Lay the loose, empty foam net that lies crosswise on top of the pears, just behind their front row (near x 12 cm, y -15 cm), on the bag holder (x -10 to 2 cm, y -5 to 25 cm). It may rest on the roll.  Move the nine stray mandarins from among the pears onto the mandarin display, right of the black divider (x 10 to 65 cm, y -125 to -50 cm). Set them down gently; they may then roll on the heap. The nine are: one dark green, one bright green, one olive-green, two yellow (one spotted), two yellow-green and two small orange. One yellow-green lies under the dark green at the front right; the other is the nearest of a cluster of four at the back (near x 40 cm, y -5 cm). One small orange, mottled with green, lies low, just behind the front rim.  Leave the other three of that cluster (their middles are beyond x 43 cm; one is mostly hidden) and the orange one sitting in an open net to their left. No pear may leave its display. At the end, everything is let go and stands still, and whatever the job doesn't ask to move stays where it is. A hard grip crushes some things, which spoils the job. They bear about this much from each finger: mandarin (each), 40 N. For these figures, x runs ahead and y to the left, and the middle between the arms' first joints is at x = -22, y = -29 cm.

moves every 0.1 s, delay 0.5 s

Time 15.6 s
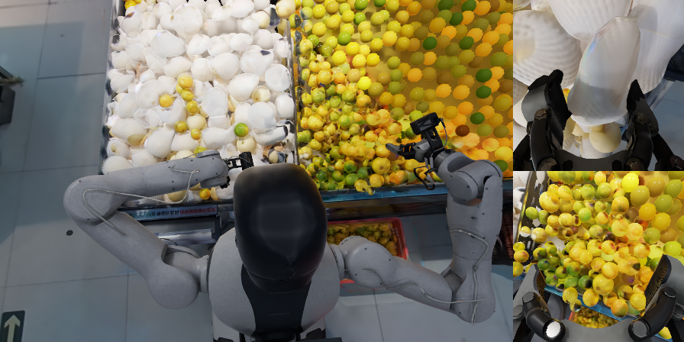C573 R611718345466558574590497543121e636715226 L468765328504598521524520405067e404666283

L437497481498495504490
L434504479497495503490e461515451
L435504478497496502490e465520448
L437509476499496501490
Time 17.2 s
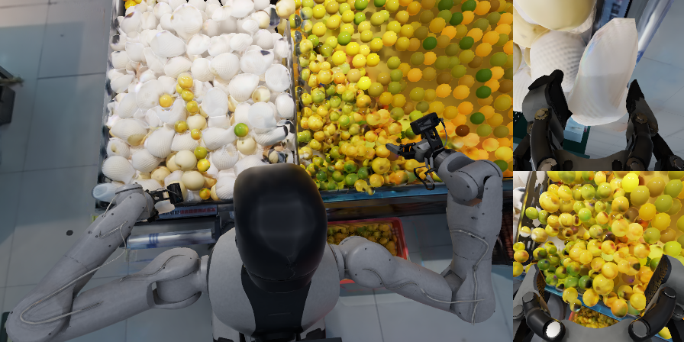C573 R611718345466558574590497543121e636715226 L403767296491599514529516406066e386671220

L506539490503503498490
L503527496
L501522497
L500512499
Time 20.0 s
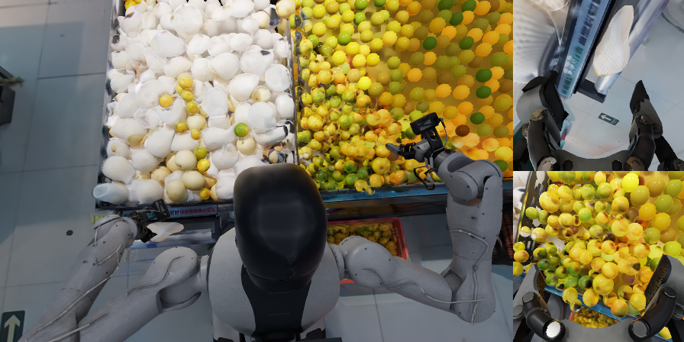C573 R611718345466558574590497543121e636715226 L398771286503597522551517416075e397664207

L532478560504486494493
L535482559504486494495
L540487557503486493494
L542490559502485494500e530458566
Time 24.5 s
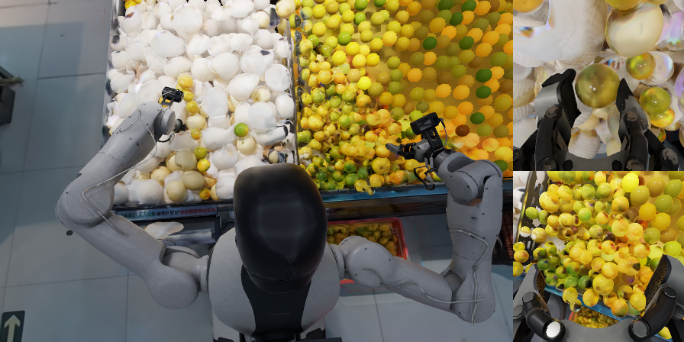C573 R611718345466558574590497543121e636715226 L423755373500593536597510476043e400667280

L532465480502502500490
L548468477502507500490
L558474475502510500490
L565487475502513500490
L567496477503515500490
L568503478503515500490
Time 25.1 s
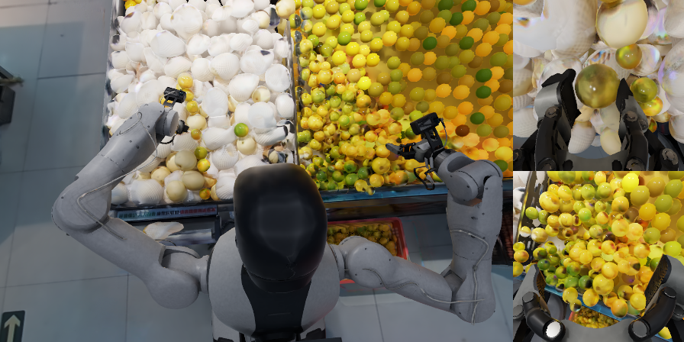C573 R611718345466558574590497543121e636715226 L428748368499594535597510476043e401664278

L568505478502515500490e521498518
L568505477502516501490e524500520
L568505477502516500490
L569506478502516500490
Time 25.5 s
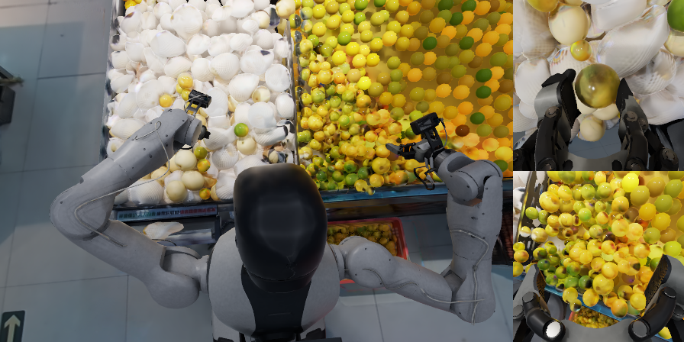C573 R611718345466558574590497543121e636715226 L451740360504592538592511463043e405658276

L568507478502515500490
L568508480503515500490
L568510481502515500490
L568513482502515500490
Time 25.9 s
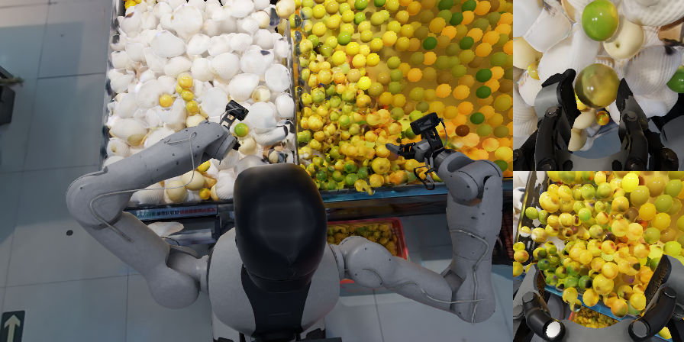C573 R611718345466558574590497543121e636715226 L478742352511591540583513446043e414656283

L569515484502516500490
L569518486502516500490
L568520488502515500490
L567522489502515500490
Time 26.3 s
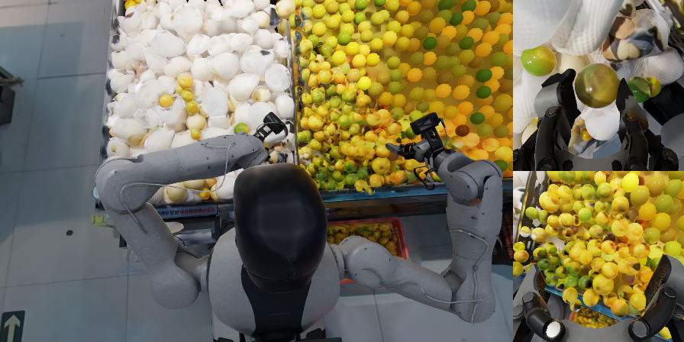C573 R611718345466558574590497543121e636715226 L506745346519590540570516430043e429656291

L567524489502515499490
L563528492502513499490
L559533494502512500490
L543541501501508500490
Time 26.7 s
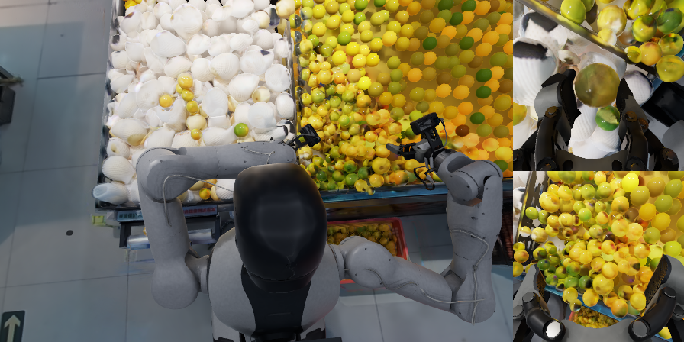C573 R611718345466558574590497543121e636715226 L533751341527589537553519417043e449660298

L530546505500504500490e526549507
L516542508e514546508
L512536503
L507527503
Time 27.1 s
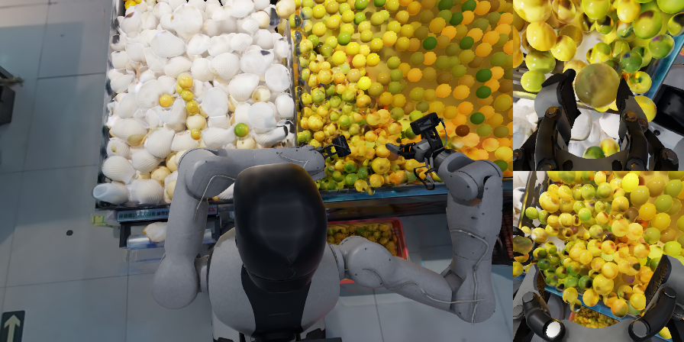C573 R611718345466558574590497543121e636715226 L559761339534588534535522409043e469671300

L506522501
L505511499
L504504497
L502500498
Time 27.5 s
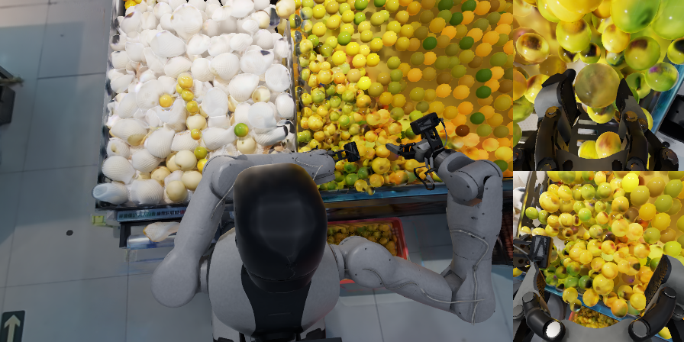C573 R611718345466558574590497543121e636715226 L570777342535587534530523407043e479687302

L502500498
L502500499
hold
hold
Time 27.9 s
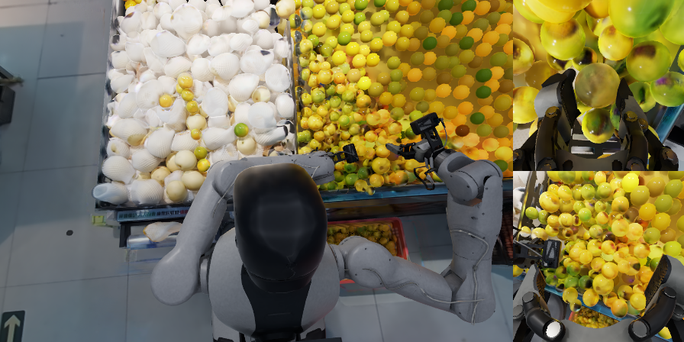C573 R611718345466558574590497543121e636715226 L571784344535588533530523407043e480697304

hold
hold
L500499499500500500514
L499499499500500500514
L499499500500500500511
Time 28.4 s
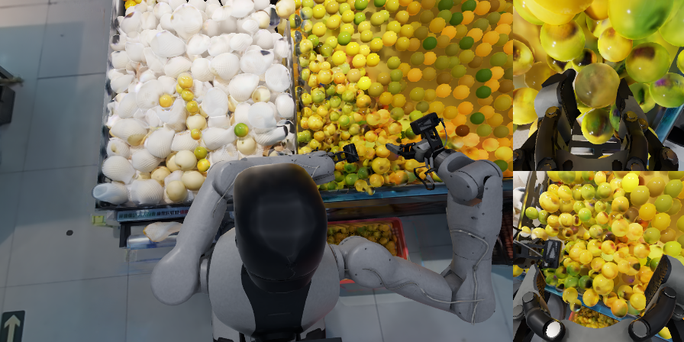C573 R611718345466558574590497543121e636715226 L572784343536588533530522407043e480697304

L499499502
hold
hold
L496491498
L493483495
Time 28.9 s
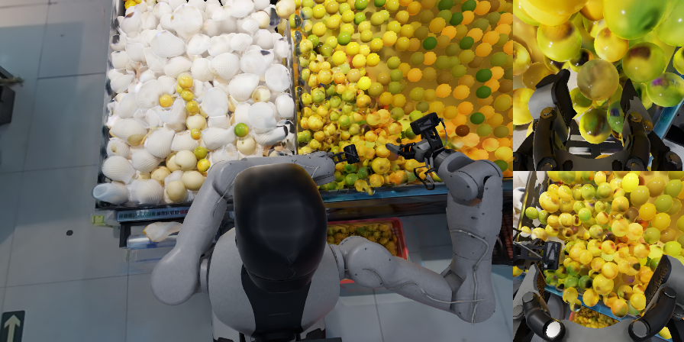C573 R611718345466558574590497543121e636715226 L572784343536588532530522407054e480697304

L491467492
L489456490
L476450495500494498500
L463451498499488497500
L449461503497483496500
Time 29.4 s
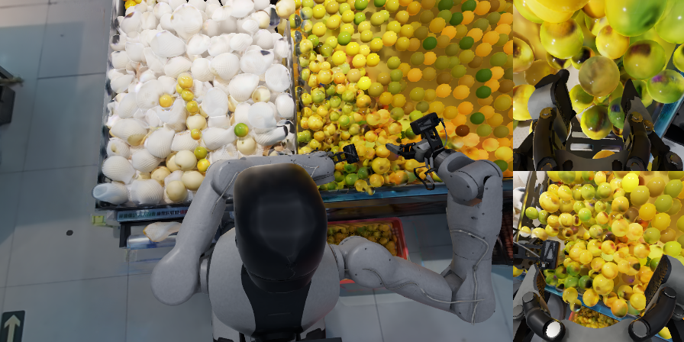C573 R611718345466558574590497543121e636715226 L571782342536588532530522407055e478695305

L443470505496480495500
L438477507495478495500e447474497
L439477507496477494500e449474492
L436478514497477495500
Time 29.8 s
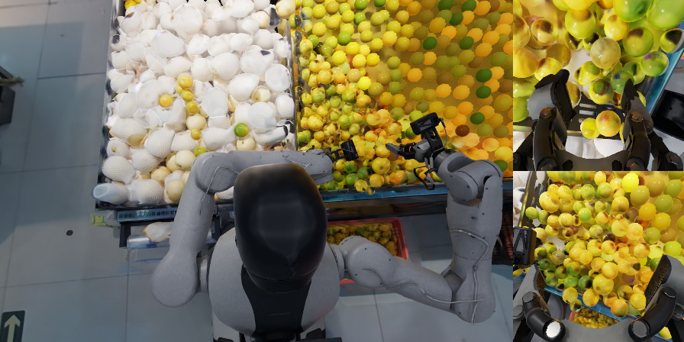C573 R611718345466558574590497543121e636715226 L563766339535587534536521409055e468684306

L436481515496477495500
L439483518496476494500e452488485
L440484520496476494500e457487481
L437487526496476496500
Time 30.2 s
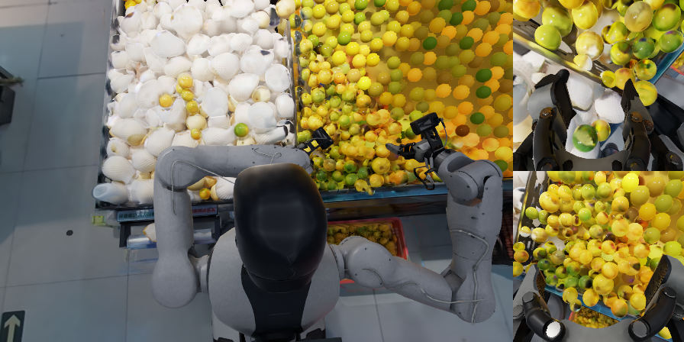C573 R611718345466558574590497543121e636715226 L540753340530587539563512424055e448674305

L439489527496476495500
L440492529495476494496
L441493531495476494500e474493481
L440494533495476495500e481489481
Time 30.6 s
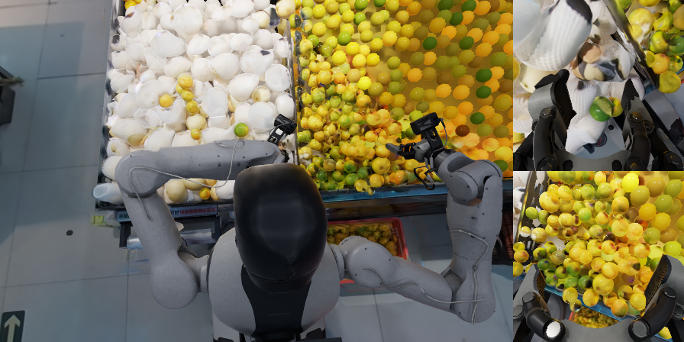C573 R611718345466558574590497543121e636715226 L514746345523587543586502449055e428669300

L439491535497476496500
L439493534496476495500
L440494533495476495500
L441495533496476495500e498494493
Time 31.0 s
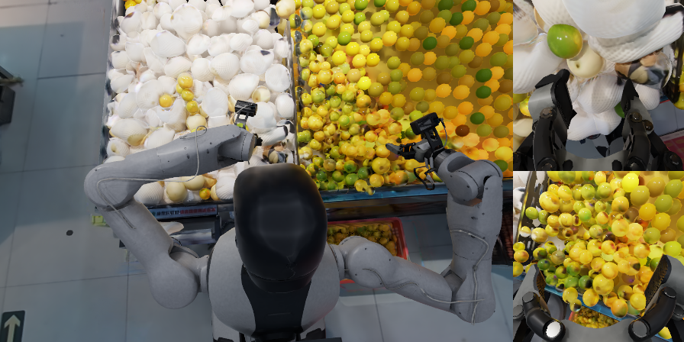C573 R611718345466558574590497543121e636715226 L490741355516588544598492481053e413669293

L442496533496476495500e503492496
L445502536497478496500
L452511536497481496500
L468525530496488498500e515508517
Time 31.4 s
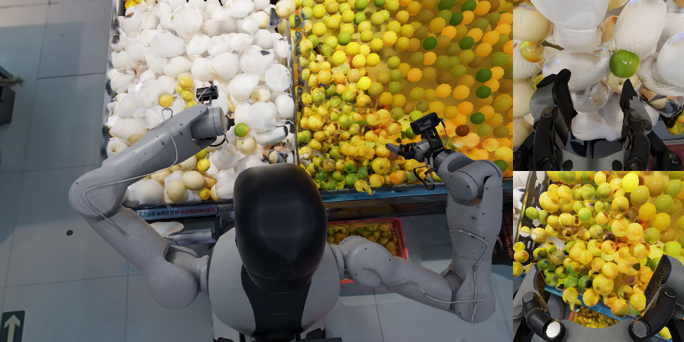C573 R611718345466558574590497543121e636715226 L466738367507590543598485515052e407667287

L481530527498494499500e518508518
L489526519
L492522512
L498512506
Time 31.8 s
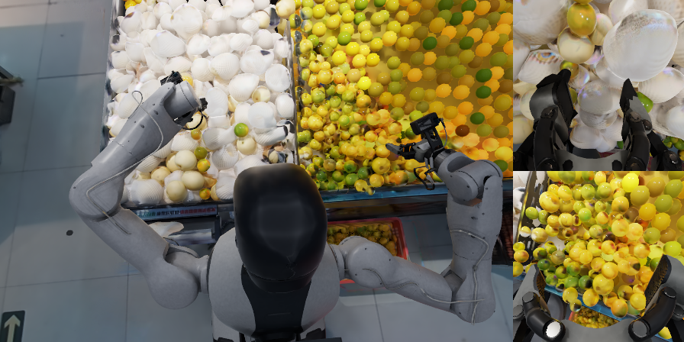C573 R611718345466558574590497543121e636715226 L444737380501591540587479545052e407667287

L499506501e505499503
hold
L498501500
hold
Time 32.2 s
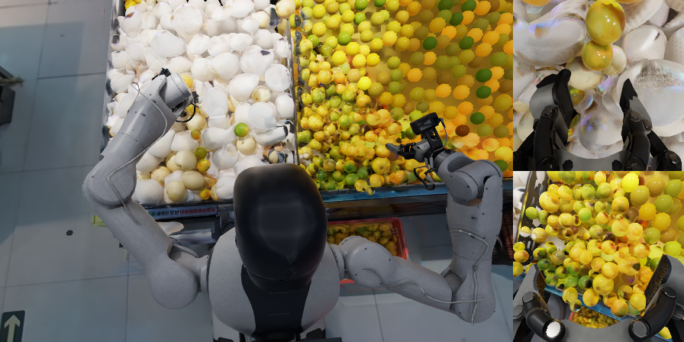C573 R611718345466558574590497543121e636715226 L436746389500592539582478552052e411671293

hold
L499507503
L499513505
L500523507
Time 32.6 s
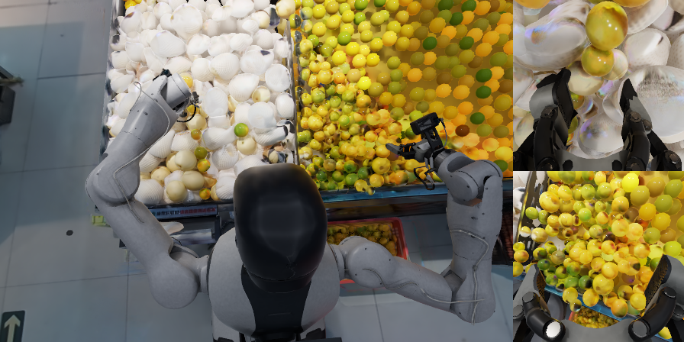C573 R611718345466558574590497543121e636715226 L436748390500592538582478553052e413671294

L500528509
L500526508e512510511
L501521507e512507509
L498512504499500501494
L498508501499500501494
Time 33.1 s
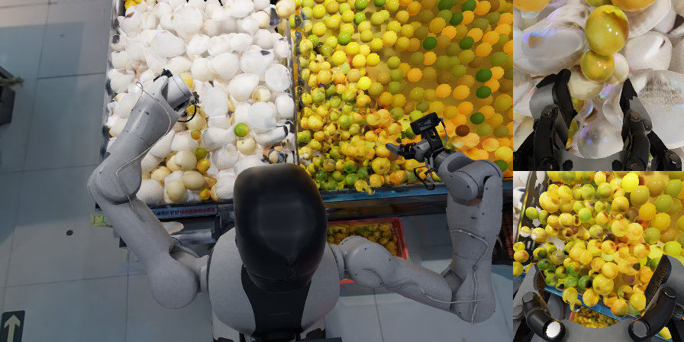C573 R611718345466558574590497543121e636715226 L436752392500592539582478553052e414673296

L499503501500500500475
L500503500500500500478
L500502500500500500481
L500501499499500500483
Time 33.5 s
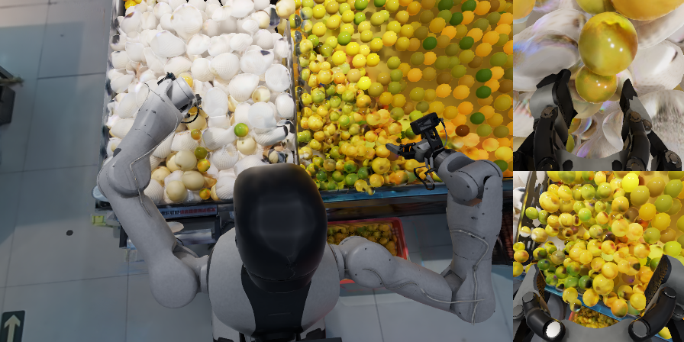C573 R611718345466558574590497543121e636715226 L436760395500592538582478553051e417677299

L500496497499500500484
L500491495500500500484
L500483493e500483492
L499478492e501480491
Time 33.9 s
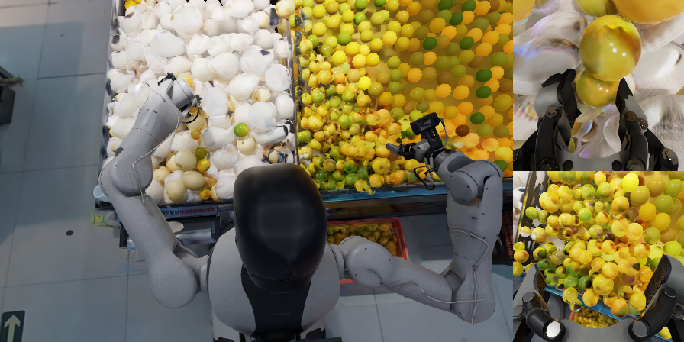C573 R611718345466558574590497543121e636715226 L435761396500592538582479553042e417677300

L499473492
L500473490
L500483494
L499494498
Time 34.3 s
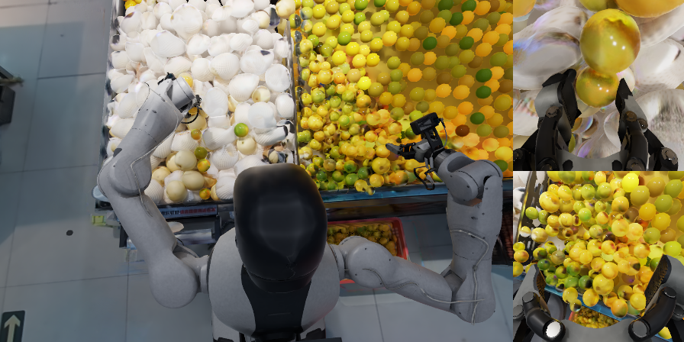C573 R611718345466558574590497543121e636715226 L436759394500593537582479553042e417675299

L499501499
L499500499
hold
hold
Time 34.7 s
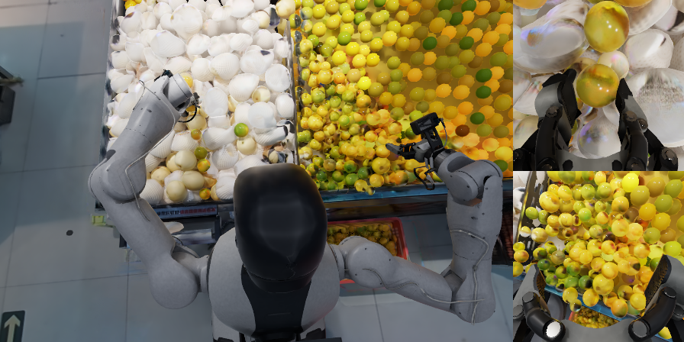C573 R611718345466558574590497543121e636715226 L436750391500592538582479553042e417669295

L500492495
L501484489
L510474480501503501490
L518469471502506503490
L535475466504514506490e504468475
L549484464505521508490e512469478
L555498463505524510490
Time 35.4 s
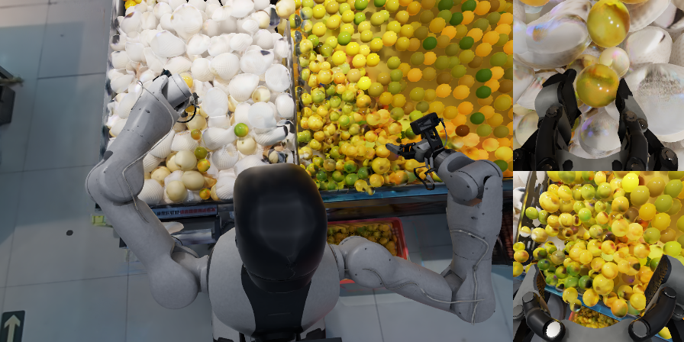C573 R611718345466558574590497543121e636715226 L436747389499593538582479553042e416666293

L557504466506526511490
L561506466506527511490
L561505466506526511490
L560506466506526511490
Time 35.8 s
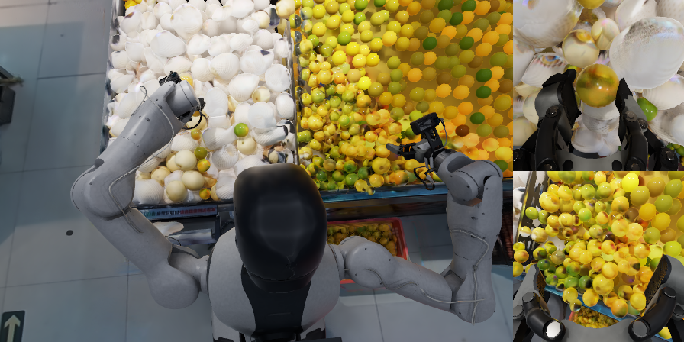C573 R611718345466558574590497543121e636715226 L446738378499591541590482541042e416657285

L560506467505527510490
L561507467505527510490e539488497
L561507468506527511490e543490497
L562508471507527512490
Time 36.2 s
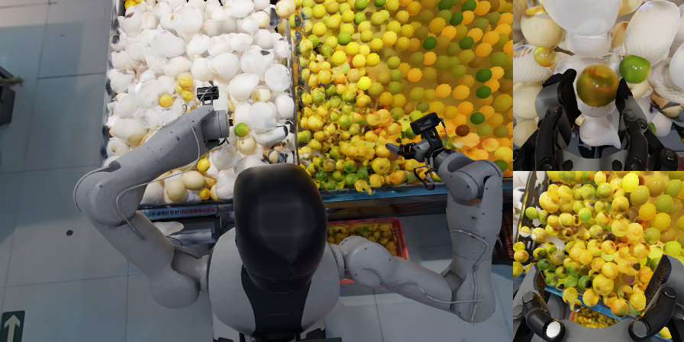C573 R611718345466558574590497543121e636715226 L469740365501588547600496506041e423650282

L563510474506527511490
L565512479506527511490
L565512483506527511490
L567514488506527511490
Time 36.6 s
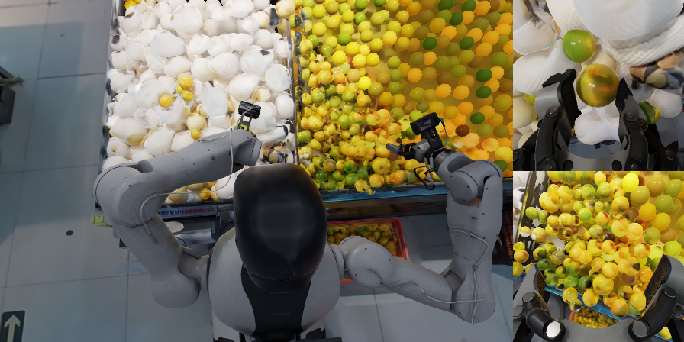C573 R611718345466558574590497543121e636715226 L493742353506585552594512469041e437646282

L566516493506526510490e545521507
L566518496505526510490e541528511
L567520497504525510490
L562524502505522509490
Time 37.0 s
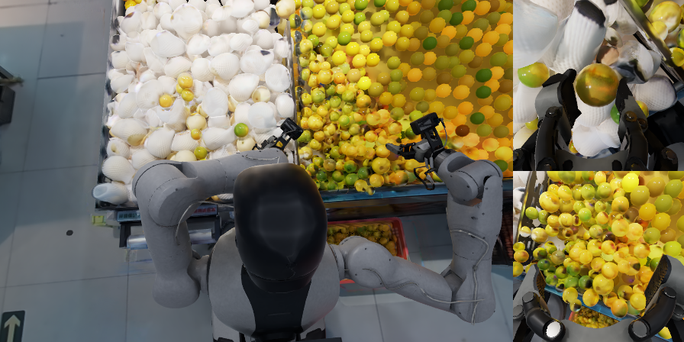C573 R611718345466558574590497543121e636715226 L519746346512582555573531438041e456646283

L555530507505520508490e515564541
L540540508501512504490
L530548508498506500490e497584542
L517544506497502500490
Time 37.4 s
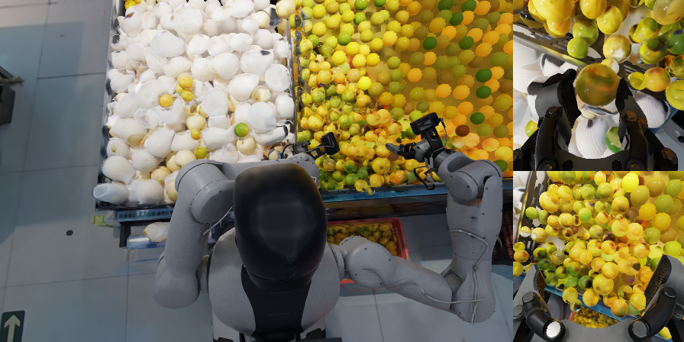C573 R611718345466558574590497543121e636715226 L545753345521581555539545419041e474655286

L511535503496500499490
L508524504
L506521503
L504512500
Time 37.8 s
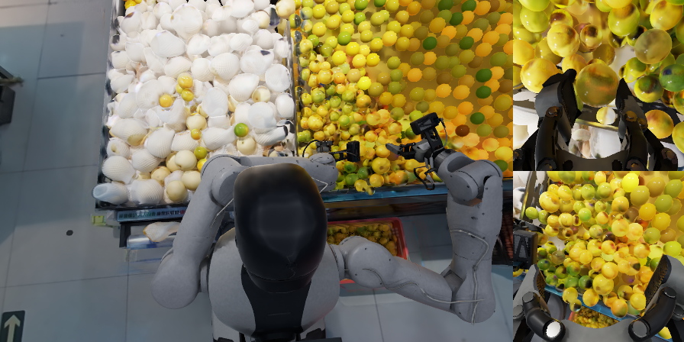C573 R611718345466558574590497543121e636715226 L564764351525579556513555417041e481676298

L502505498
L502499498
L502499499
hold
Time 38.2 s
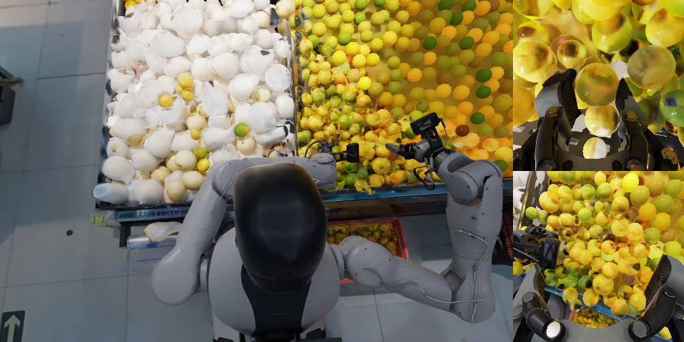C573 R611718345466558574590497543121e636715226 L568776354525580555512553416041e480697304

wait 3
L500500499500500500514
L500499499500500500514
L500499499500500500511
hold
hold
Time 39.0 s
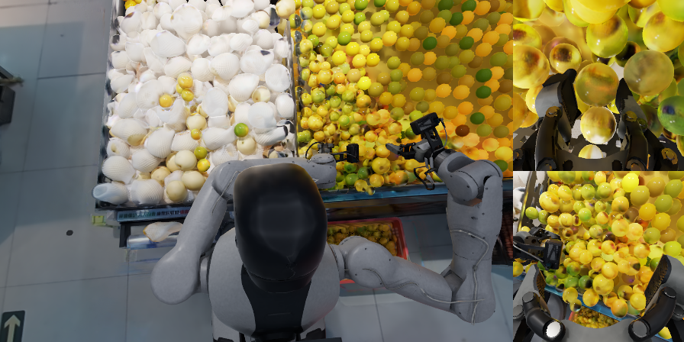C573 R611718345466558574590497543121e636715226 L568778354526580554513552416041e480701304

hold
L497492495
L494484490
L493467486
